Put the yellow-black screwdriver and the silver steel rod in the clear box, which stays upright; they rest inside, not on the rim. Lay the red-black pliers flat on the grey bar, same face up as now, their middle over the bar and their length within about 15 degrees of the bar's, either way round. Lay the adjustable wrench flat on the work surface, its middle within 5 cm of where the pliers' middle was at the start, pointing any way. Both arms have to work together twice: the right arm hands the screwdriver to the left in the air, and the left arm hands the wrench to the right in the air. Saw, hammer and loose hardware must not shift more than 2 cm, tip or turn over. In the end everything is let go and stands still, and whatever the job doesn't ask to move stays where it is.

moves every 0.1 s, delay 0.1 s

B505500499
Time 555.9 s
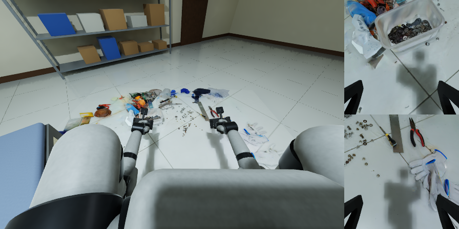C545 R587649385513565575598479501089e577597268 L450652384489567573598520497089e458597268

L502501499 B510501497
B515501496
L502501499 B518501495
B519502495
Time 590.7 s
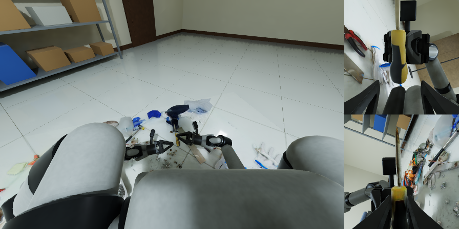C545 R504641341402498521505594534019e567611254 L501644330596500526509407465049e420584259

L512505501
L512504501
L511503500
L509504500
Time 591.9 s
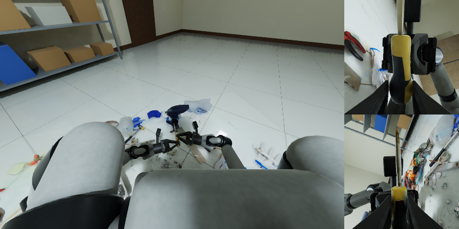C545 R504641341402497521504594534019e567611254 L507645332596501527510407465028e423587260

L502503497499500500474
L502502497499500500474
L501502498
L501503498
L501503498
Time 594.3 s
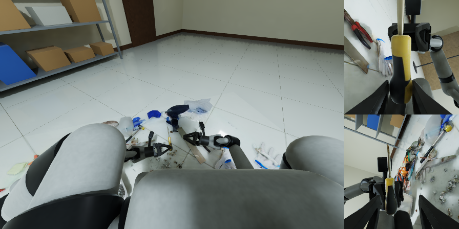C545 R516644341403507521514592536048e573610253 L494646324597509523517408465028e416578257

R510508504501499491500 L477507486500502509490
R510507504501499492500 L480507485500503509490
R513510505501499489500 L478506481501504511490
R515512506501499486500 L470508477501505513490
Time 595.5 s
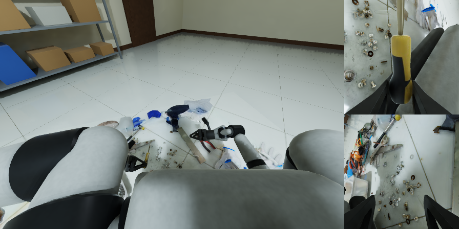C545 R531654349416551521554573542058e581605260 L460652302584554508552427456027e405547255

R514509506501499488500 L472505481501504513490
R515509506501499487507 L471505482501504513490
R516511506501499486507 L469505481502505513490
R515510506501499487500 L471505481501505512490
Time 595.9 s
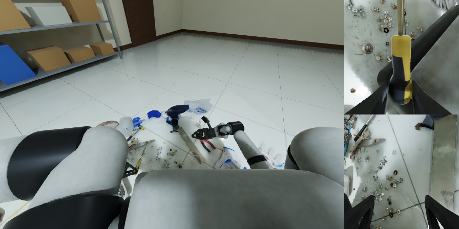C545 R535657351426564521565561545064e583603262 L449654294573568505561438451027e405539255

R516510507501500487500 L470505481501504513490
R517511507501500486500 L471505481501504513490
R516512505501500487500 L471505480501504512490
R517512505501499487507 L470505481501505513490
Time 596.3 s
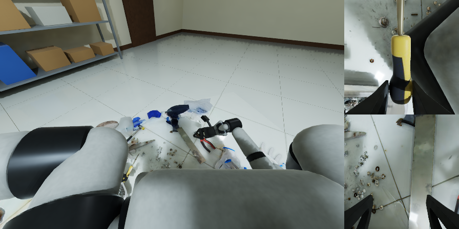C545 R540660354437575523574548547064e584601265 L437656287560580502568450447027e406533255

R518513505501499486507 L470506479501505514490
R518511506501500487500 L472505480501504512490
R518510506501500487500 L471505479500504512490
R519512506500500486500 L469506478500505513490
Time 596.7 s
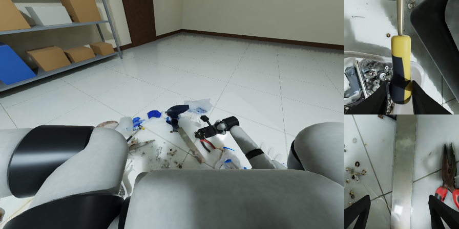C545 R545663357451584524580534549070e584600268 L426657281545589500572463442027e407529255

R518512506500500487500 L469506478500504513490
R518511507501500487507 L469506477501504512490
R516510507502500487507 L468506477501504512490
R514509506501500488505 L466505477500504513490
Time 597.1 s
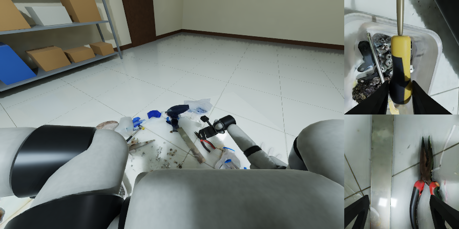C545 R552667359466591525585518550076e584598271 L415659273530595499574476437027e407527255

R510506504500500492500 L477504485500503508490
R509506504500500494505 L482503488500502506490
R511506504501501493500 L481503488500502507490
R510507503501500493500 L481503486500502507490
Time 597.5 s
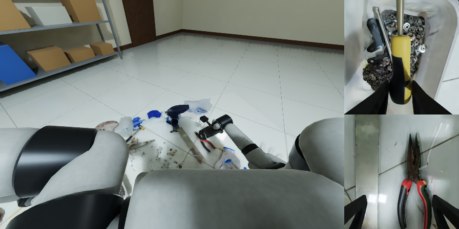C545 R555669361476593526586509550080e583597272 L408660269520598499573484434027e408526255

R507506502500500495500 L483503487500501506490
R506505502500500496500 L486503489499501505490
R506503503500500496500 L488502492500501504490
R505503503500500497500 L489502493500501503490
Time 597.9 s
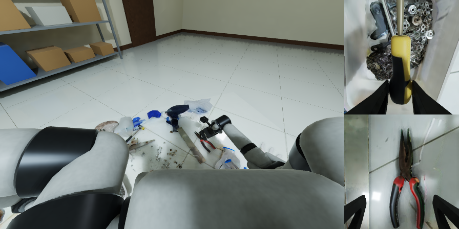C545 R557671361480595526586504551080e583597273 L404661266515599499573489433027e408527255

R505503502500500497500 L488502491499501504490
R506504502501500496500 L489502491500501503490
R505504502501500496500 L490502492500501503490
R504503501 L491502492
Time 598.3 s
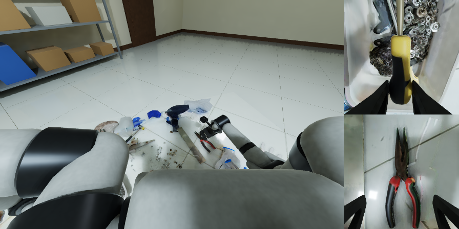C545 R558671362484595527586500551080e582597274 L401661264511599499573491432027e407527255

R502502501 L495501496
R502502501 L496501496
R502501501 L495501497
R503502501 L496501497
R502502501 L496501496
R502502500 L497501497
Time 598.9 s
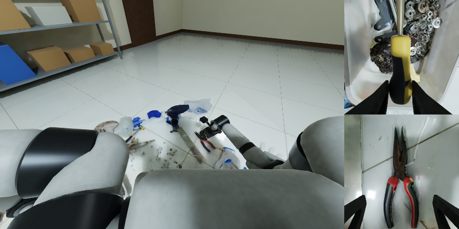C545 R559671362485595527586500551080e582597274 L400661263511599499573492432027e407527255

L497501498
L498501500
hold
hold
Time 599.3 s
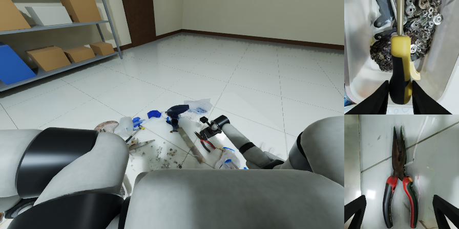C545 R559671362485595527586499551080e582597275 L399661263510599499573492432027e407529255

hold
R499515500 L499516499
R499530500 L499531499
R499533497498499500500 L502535500
R498529497 L508533502
R497528500 L503531502
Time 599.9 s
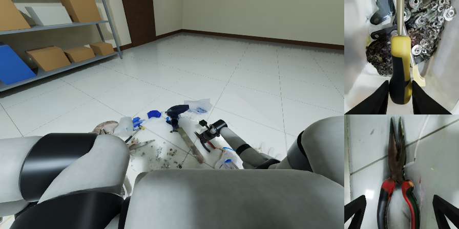C545 R560683362486595526586498552080e578598276 L398672262510600498573492432027e406537254

R497522501 L501527503
R496516500 L504522502
R499509502 L504515501
R499506502 L503510502
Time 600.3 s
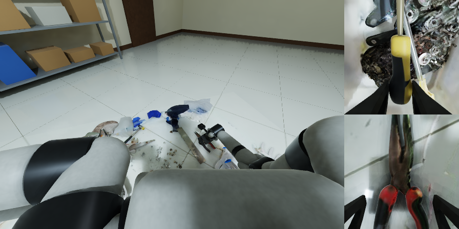C545 R558690361485596526585499552080e575598278 L398680262509600499573493432027e405545252

R499503501500501501460 L502506503500500500516
R500501502500501501460 L502503503500500500516
R500501501500500501460 L501502502500500499515
R499501500500500501460 L502502503
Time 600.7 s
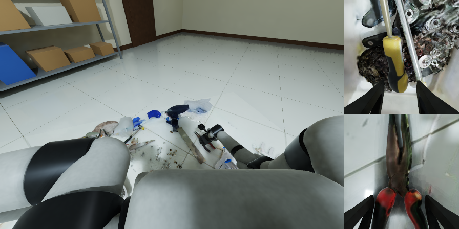C545 R559691362485595526585499552061e574598278 L398681262508600499573493432041e405547252

R499501500500500501460 L501502503
R500501500500500501460 L502502504
R500501500 L502502502
R499490500 L502492501
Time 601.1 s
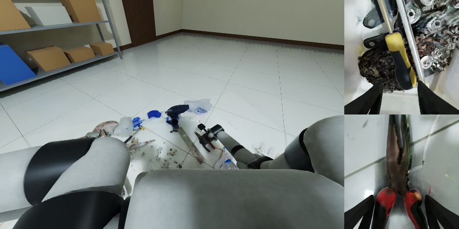C545 R558690362485595526585499552061e575598278 L398681262509600498573493432041e405545252

R499480500 L501482501
R490478497500501500490 L501475500
R480483494 L498474502
R468493488499502500490 L499477502
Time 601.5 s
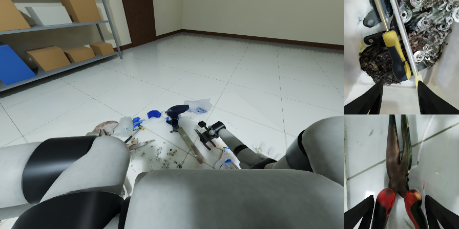C545 R556682362485595527586499551061e576599275 L398674261510600497572491431041e405540253

R465499486499503500490 L500481502
R465499489 L501485502
R476498494 L501490502
R483498496500502500490 L502492502
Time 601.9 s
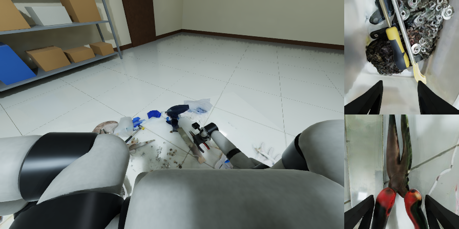C545 R543683357485595526587500550061e571603273 L398667262509600498572492431041e406533255

R486497497 L502492500
R483497497 L503492500
R486498497 L502494501
R489499497500501500490 L502495501
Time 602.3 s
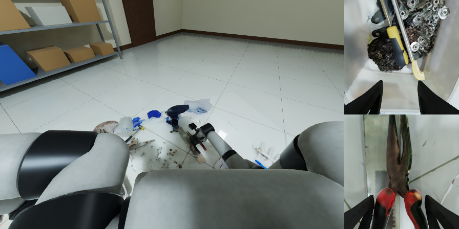C545 R539682356486595526588500547061e568604272 L398665262509600498572492431041e407531255

R490498498 L502496501
R490498498 L502496501
R491498499500501499490 L503496501
R491498499 L504496500
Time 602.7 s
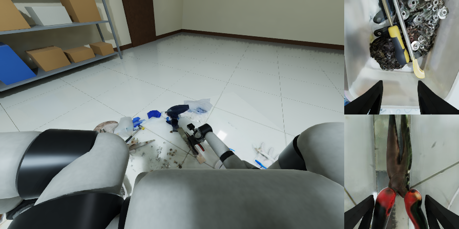C545 R535682355486595526589501546061e566605271 L398663262509600498572492431041e407529255

R492498499 L503497500
R497499499 L503498500
L503499500
L503500500
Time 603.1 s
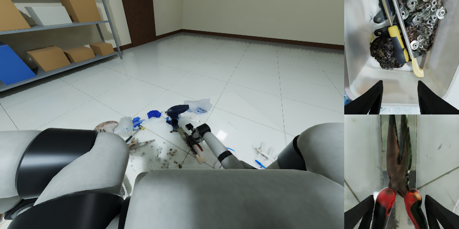C545 R533682354485595526589501546061e565605271 L398662262509600498572492431041e407528255

L503500501
L503500500
hold
hold
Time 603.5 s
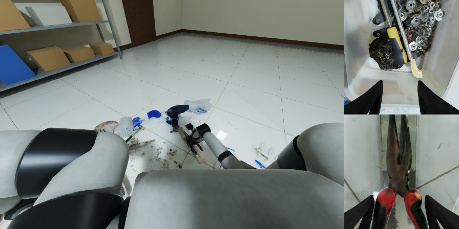C545 R534681354486596526589500546061e565605271 L398662262510600498572492431041e407528255

hold
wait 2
R499508500 L503501515
R499515500 L505501530501499501500
R499518499 L506501537501499501500
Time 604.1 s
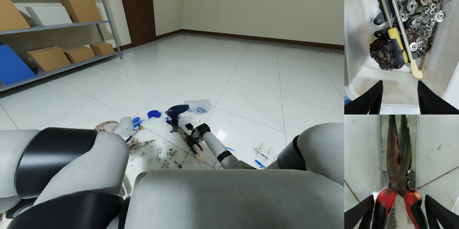C545 R533683354486595526589500546061e564605271 L398661266507600498573493432041e407528255

R500514499 L509502537501498500500
R499511501 L509503535
R500509501 L508502535501499500500
R502508501 L508502536501498500500
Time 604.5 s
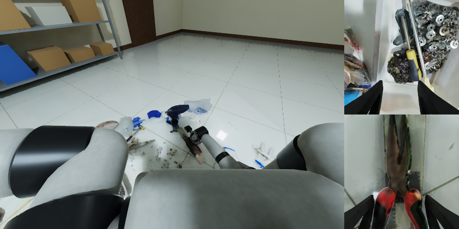C545 R532687353486596526588500547061e562606272 L400661280506600500575496434041e406530255

R502507502 L509503535
R501506501 L510502536501499499500
R501503502501501500523 L508501536501498500500
R502502502501501500523 L508502535
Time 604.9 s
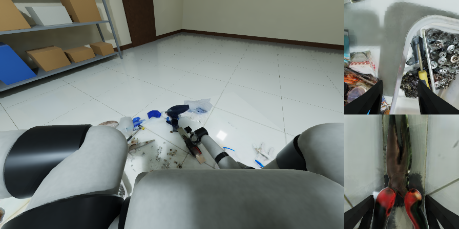C545 R532689354486596526589500546062e562606272 L403662293505600501577496436041e405535256

R502503501501500500521 L508502535501498500500
R502504500 L506502535
R502504499 L503503535500497501500
R501503499 L504502536
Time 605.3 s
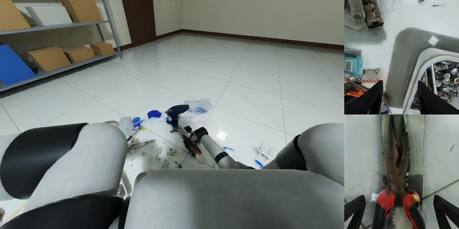C545 R532688355486595527589499546082e562606272 L407662307505600501579497439041e405542257

R501503499 L506502535501498501500
R501503499 L505502535
R501503499 L505501535501498500500
R501498499 L505501536502498500500
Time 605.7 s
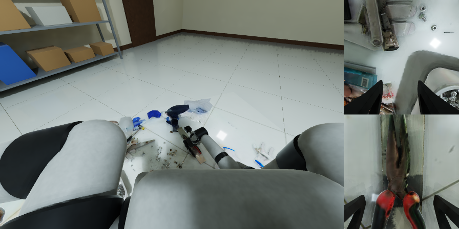C545 R532689355486595528589499546082e562606272 L410662320504600503580498440041e406553260

R501493499 L505501537501497501500
R500491499 L506501535
R500485500 L508501537502498500500
R499481498 L505501536
